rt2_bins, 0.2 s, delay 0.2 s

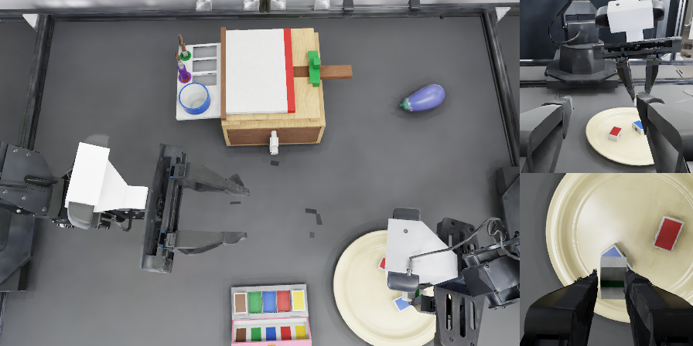R -102 -195 89, -10 25 -96, 96 -22 -16, 18. L -13 39 204, -9 -99 7, -100 9 4, 46. Camera -116 8 679, 30 1 -95, -1 -100 -1

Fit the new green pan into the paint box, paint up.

0 131 132 131 144 138 116 201 128 119 126 126 127 130 65
